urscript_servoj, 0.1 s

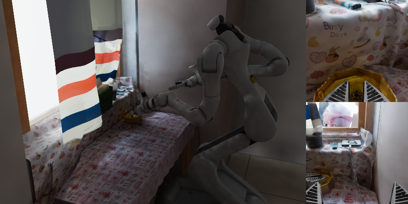R joints -128 4 9 -163 5 -16 5, 334 -275 217, 93 -4 -37, -4 -100 1, 119. L joints 54 -3 29 -104 7 43 -4, 568 -125 45, 74 -44 -51, -52 -86 -1, 22. Camera -281 1666 847, 34 -87 -34, -93 -36 0
servoj([-2.2394, 0.0769, 0.1491, -2.8431, 0.0896, -0.2799, 0.0924]) # right
rq_move(2) # right
servoj([0.9414, -0.0592, 0.5117, -1.8123, 0.1288, 0.7483, -0.0641]) # left
rq_move(207) # left

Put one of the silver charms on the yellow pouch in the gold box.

servoj([0.9434, -0.0601, 0.5113, -1.8104, 0.1251, 0.7421, -0.0651]) # left
rq_move(191) # left
